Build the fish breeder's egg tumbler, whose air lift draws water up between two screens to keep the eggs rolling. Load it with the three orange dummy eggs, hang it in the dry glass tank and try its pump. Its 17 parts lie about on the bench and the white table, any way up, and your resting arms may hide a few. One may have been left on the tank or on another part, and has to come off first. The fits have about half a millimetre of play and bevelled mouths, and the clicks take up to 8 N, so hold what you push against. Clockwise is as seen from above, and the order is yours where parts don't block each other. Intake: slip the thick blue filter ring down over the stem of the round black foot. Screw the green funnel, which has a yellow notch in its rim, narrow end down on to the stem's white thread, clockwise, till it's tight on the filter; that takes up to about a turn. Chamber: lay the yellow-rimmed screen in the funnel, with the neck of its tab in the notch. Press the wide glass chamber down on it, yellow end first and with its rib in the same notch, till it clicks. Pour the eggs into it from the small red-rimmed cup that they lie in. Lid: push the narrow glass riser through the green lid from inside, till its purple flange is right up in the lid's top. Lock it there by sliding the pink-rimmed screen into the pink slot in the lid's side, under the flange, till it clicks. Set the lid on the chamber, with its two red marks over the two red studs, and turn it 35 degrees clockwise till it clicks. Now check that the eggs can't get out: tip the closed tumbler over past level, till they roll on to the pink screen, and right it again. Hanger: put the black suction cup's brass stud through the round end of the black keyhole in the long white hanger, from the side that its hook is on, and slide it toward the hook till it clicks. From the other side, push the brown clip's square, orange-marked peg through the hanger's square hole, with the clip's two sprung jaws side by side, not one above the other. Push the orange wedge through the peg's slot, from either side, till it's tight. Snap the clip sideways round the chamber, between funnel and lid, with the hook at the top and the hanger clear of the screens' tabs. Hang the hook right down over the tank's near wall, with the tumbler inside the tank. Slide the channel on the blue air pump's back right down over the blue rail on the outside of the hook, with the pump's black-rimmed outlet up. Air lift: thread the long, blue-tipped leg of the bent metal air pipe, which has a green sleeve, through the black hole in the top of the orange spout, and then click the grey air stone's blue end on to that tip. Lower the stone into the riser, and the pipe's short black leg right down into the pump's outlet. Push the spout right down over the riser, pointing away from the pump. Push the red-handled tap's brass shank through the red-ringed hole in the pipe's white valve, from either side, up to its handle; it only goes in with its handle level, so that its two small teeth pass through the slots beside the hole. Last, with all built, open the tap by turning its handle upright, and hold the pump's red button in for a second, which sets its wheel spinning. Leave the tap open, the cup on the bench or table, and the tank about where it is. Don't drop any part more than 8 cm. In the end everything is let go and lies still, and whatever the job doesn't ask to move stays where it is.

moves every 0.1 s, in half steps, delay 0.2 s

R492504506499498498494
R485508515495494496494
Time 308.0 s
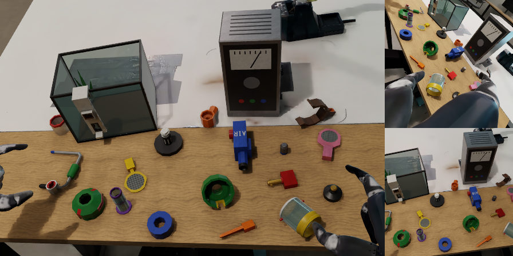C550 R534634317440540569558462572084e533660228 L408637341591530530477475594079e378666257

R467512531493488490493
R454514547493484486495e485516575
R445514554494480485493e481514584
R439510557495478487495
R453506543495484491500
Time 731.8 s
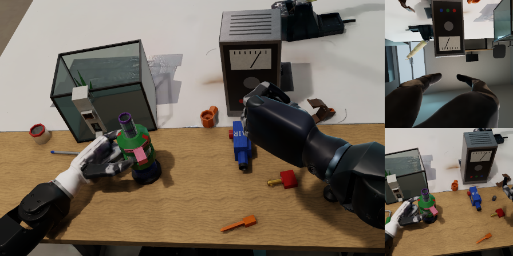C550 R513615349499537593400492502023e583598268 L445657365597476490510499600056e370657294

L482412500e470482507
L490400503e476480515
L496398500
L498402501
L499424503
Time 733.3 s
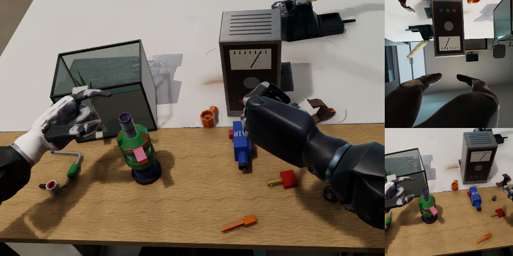C550 R513615349499537593400492502023e583598268 L440628366597476490510500600057e360649299

hold
L500500500e498498501
L498502501502500504500e496498502
L495504503506498508500e497498499
L493506504510496511500e495498498
L491508505514494513500e494498497
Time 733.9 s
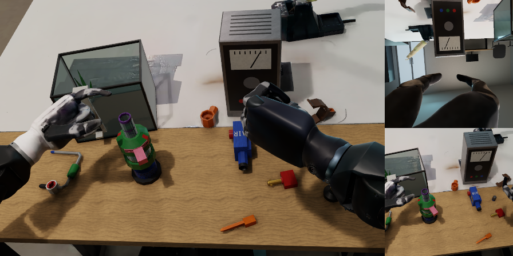C550 R513615349499537593400492502023e583598268 L440628366597478490510498600057e360648300

L488512507516492517500e493498495
L485512506516492518500e490496494
L485512506520490521500e490496494
L480514506524490524500e489496492
L479516507525490525500e488496490
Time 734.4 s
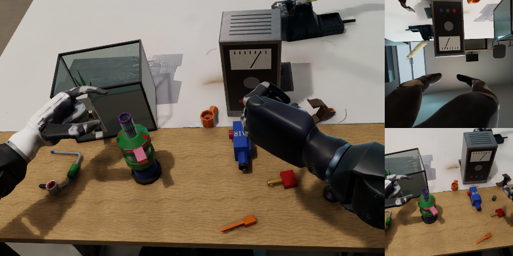C550 R513615349499537593400492502023e583598268 L438630368600494494505484599057e358647299

L477516508526488527500e486496491
L477514508527488529500e486494491
L474514507530488532500e485494490
L472514508531488533500e485494490
L471514506532490535500e485494488
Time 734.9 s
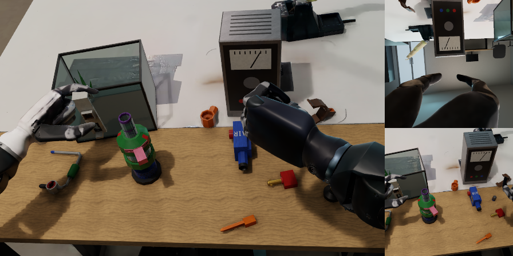C550 R513615349499537593400492502024e583598268 L433633370598520506502460592057e355646298

L471510506535490536500e485492488
L470508507536490538500e483492489
L471508504537490539500e483492489
L470508502537490539500e482492487
L470506502538490541500e482490487
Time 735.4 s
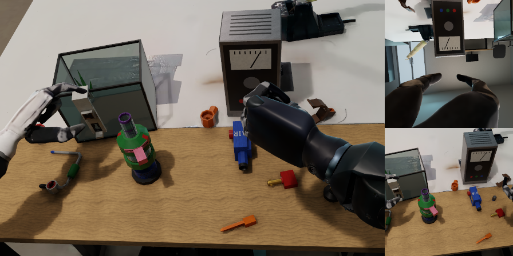C550 R513615349499537593400492502024e583598268 L426635373585546526512435575057e352644296

L470506502537492544500e483490489
L473506501537494544500e483490489
L473504501537494544500e485490488
L472504499537494544500e484490486
L472504499535494545500e484490486
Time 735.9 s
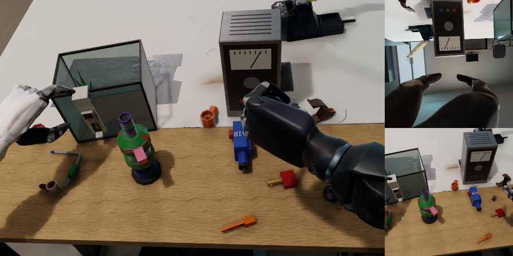C550 R513615349499537593400492502024e583598268 L419636374561561550537422551057e348642294

L474504498535496545500e484490486
L474502498535496545500e483488489
L476502497532496544500e485488488
L477502494532496544500e485488488
L478504496530498543500e485490488
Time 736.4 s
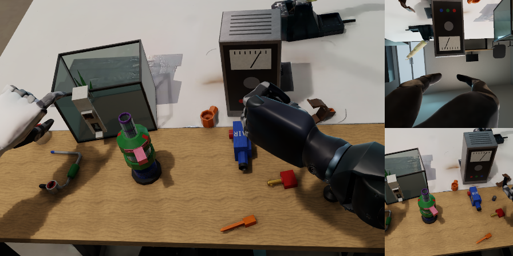C550 R513615349499537593400492502024e583598268 L412636375533560573566430528057e345639292

L478504496529498541500e485490490
L478502496529498541500e487490489
L479502495528498540500e487490489
L482502496525498539500e488490490
L482502496524498537500e489490492
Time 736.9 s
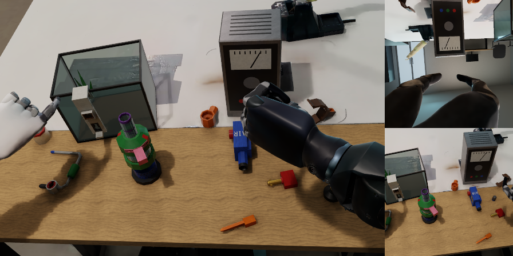C550 R513615349499537593400492502024e583598268 L406635375511545589588454513057e342637290

L482502496523498535500e489490492
L485502497519498533500e489490492
L486502496518500529500e492492493
L486500496517500527500e492494493
L486504496513498525500e492494493
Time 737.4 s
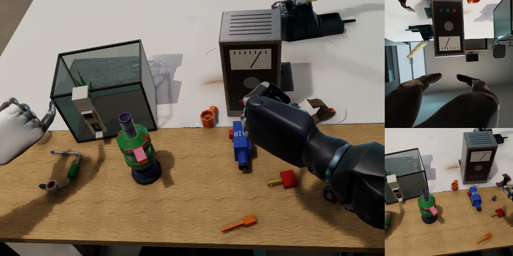C550 R513615349499537593400492502024e583598268 L402634376498527596598480508057e339634289

L489502497511498521500e493494495
L492502497509498518500e495496496
L492502497507500514500e495496496
L494502497506500511500e495498496
L495502498504498507500e498498496
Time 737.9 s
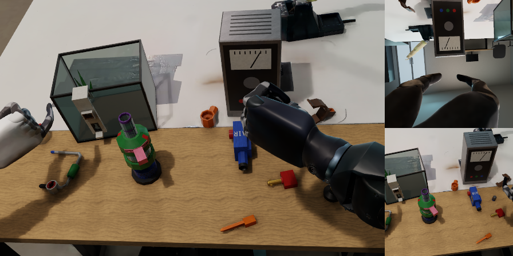C550 R513615349499537593400492502024e583598268 L400633375493516598600496507057e338633288

L497504499e498500496
L499504498
hold
hold
hold
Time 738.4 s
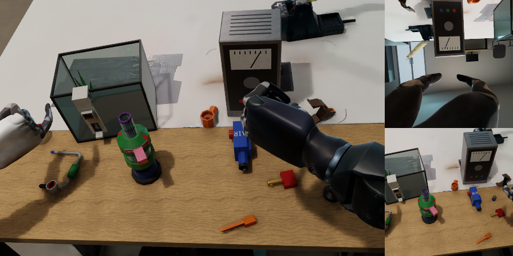C550 R513615349499537593400492502024e583598268 L400633375493514599600498508057e338633288

hold
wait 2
L508508503
L516514505
L535530511499502498496
L550542517
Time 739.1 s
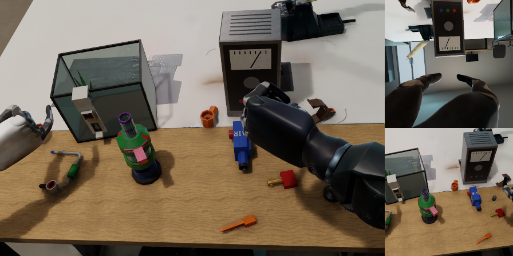C550 R513615349499537593400492502024e583598268 L401635375492514599600500508057e339634288

L539528514
L541526514
L543532518
L547532516
L541526514501500497494
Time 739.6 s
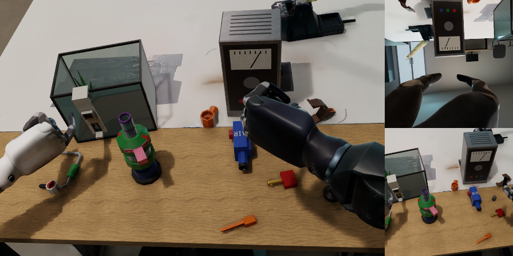C550 R513615349499537593400492502024e583598268 L410645378492515599600501508057e346641291

L534518514503500496494
L531516511
L525512509e514504518
L520508508e508498519
L515504508
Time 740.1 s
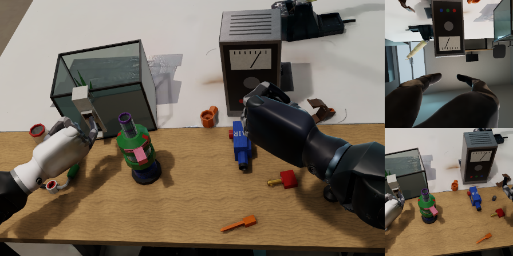C550 R513615349499537593400492502024e583598268 L416651380492515599600499508053e353647293

L513504507
L514506506
L514506506
L514504506e506496515
L512500505e501492515
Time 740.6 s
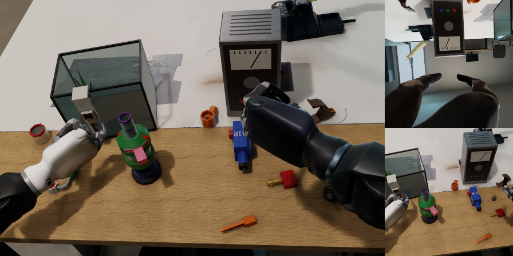C550 R513615349499537593400492502024e583598268 L419654381493515599600499508053e355647296

L507496505
L500494504
L498494505
L500494504
L500494504
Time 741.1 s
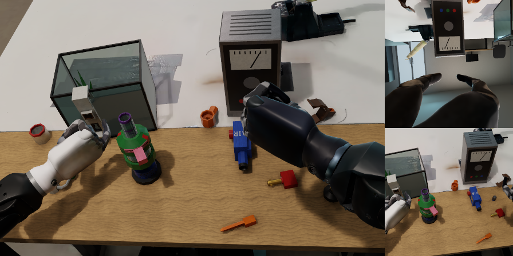C550 R513615349499537593400492502024e583598268 L421654381493515599600499507053e356647297

L501496502
hold
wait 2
L500502504
L499504507
L499510514
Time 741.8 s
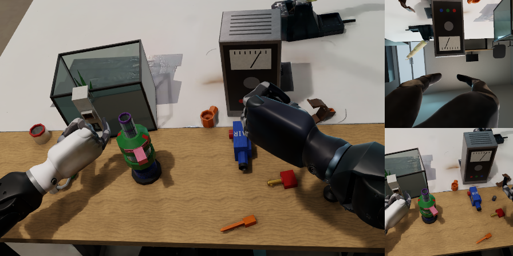C550 R513615349499537593400492502024e583598268 L421654382493514599600499508053e356646298

L500512518
L503510514e502492517
L506508511e500490518
L504506512
L499508514
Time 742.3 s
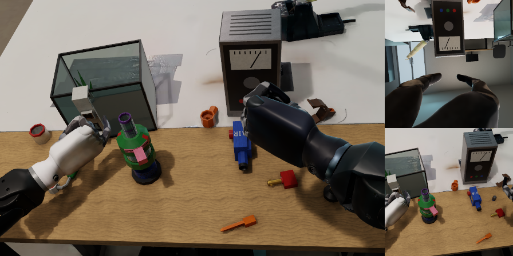C550 R513615349499537593400492502024e583598268 L421656385494515599600498507053e357646300

L500506513
L503508510
L506506508
L506504503
L507502501
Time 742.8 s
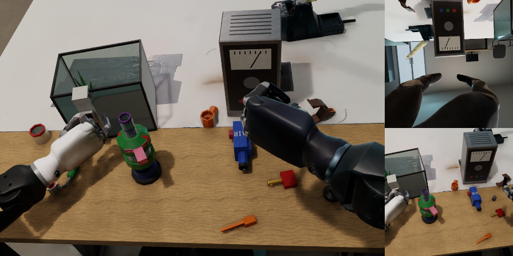C550 R513615349499537593400492502024e583598268 L419658389492514599600499509053e357645302

L506502499498504501460
L507502496498504501460
L504500498500502500474
L504502498500500500474
L504502498500500500474
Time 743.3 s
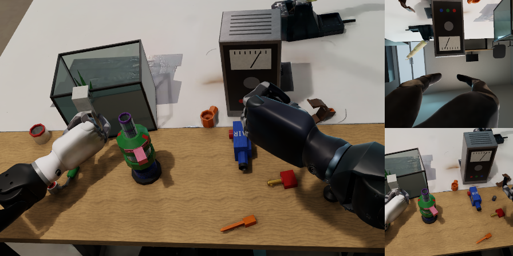C550 R513615349499537593400492502024e583598268 L420658389493515599600499508030e358645302

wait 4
R505510497
R513520495
R525542491503498501500
R535562489503498501500
R532560488
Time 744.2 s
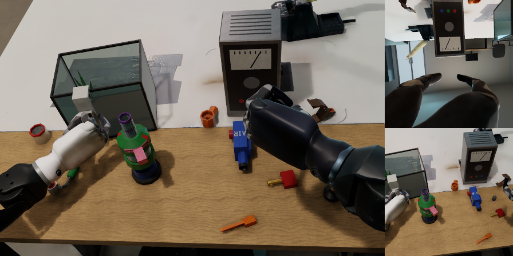C550 R515617348497534594400491500024e583600266 L420658389493515599600499508030e358645302

R532562488497502499500
R534564487
R534568487
R535570484e495544464
R535568484497504499500e491550462
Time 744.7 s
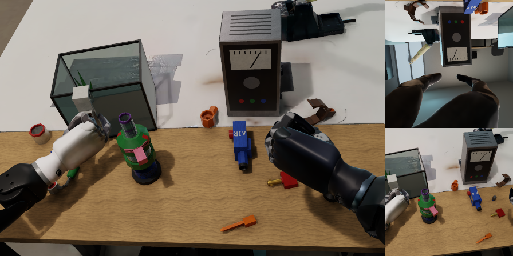C550 R523631346497533594400492500024e583605259 L420658389493514599600499508030e358645302

R533570485496506500500
R529572482493504499500
R533568485493504499500
R531562486493504499500e489540470
R530564484490506498500e486542469
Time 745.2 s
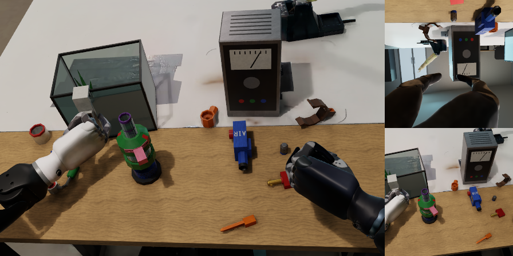C550 R530644343500535594400493502024e582612253 L420658389493514599600499508030e358645302

R531570481488508499500
R529568482487506498500
R523554488487506498500
R518540491490504498500e489526483
R514532493493502499500e488528481
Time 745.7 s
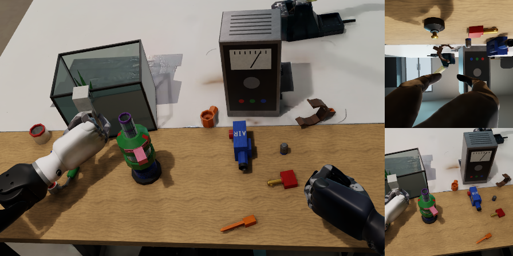C550 R538658340505542591400496508024e580619248 L420658389493514599600499508030e358645302

R511530492494504501500
R507528492494504501500
R506520495
R507516496496500500500
R505516497495500498500
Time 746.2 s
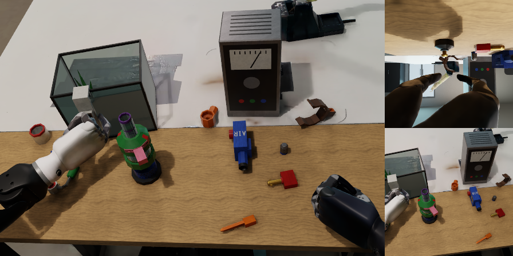C550 R541665339508547588401497511024e579622246 L420658389493514599600499508030e358645302

R506514499e490518489
R506514499497502499500e489520488
R503512496
R497510495
R499504498
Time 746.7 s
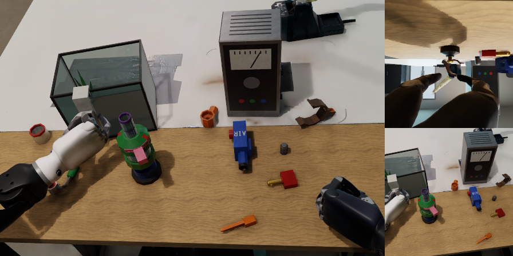C550 R543668339509549587401498512024e577625245 L420658389493514599600499508030e358645302

hold
hold
R499506503
R500508504
R498514513
R498516517
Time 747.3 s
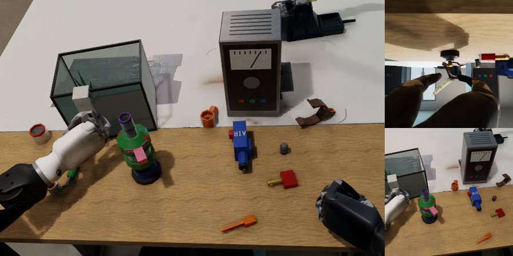C550 R543669339510550586401498512024e577626245 L420658389493514599600499508030e358645302

R497510515
R496506514
R496506514
R496508514e486520507
R494506514e486520507
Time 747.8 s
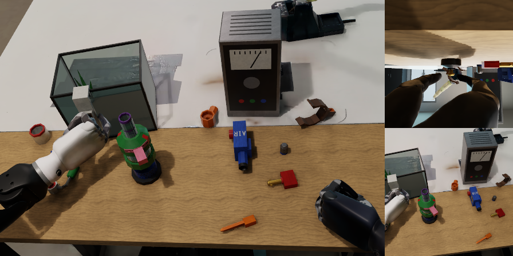C550 R544672341510550586401499512024e575628247 L420658389493514599600499508030e358645302

R495506512
R497510508
R498504505
R497500504
R497496504500498500474
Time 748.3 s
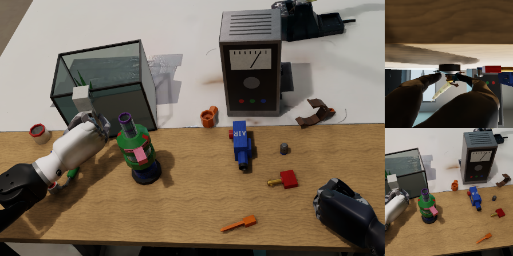C550 R544675343510550586401498512024e573631248 L420658389493514599600499508030e358645302

R497496504500498500474
R500498504500500500494
hold
hold
hold
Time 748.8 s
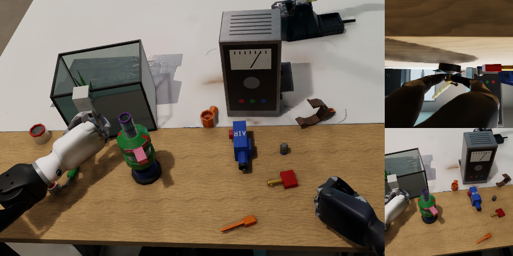C550 R543674344509550586401498512008e573631248 L420658389493514599600499508030e358645302

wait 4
R499492498
R499484498
R499468498
R501452502499502503497
R498456501493506508497
R496462502489510513497
R490476498482514518497
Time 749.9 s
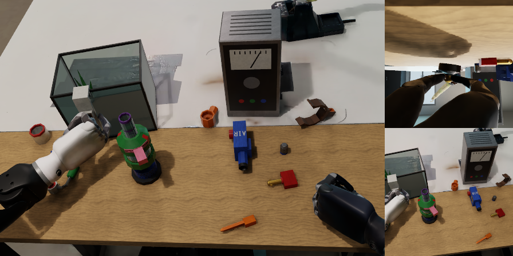C550 R542669343509555583401495514008e575628248 L420658389493514599600499508030e358645302

R487486498479516520497
R486490499479514520497
R485490501478516523497
R485490501478516523497
R485488501480516522497
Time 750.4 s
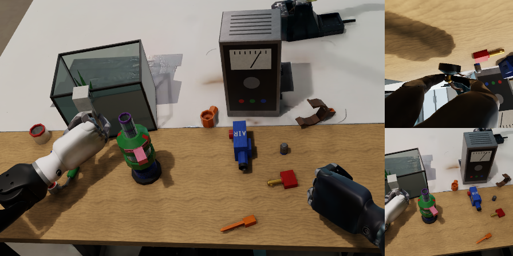C550 R539668341508573568406482530008e577626249 L420658389493514599600499508030e358645302

R485490501478516523497e511478521
R483492502478516523497e512472527
R488488504479516520497
R489484506481516519497
R487490505479516520497
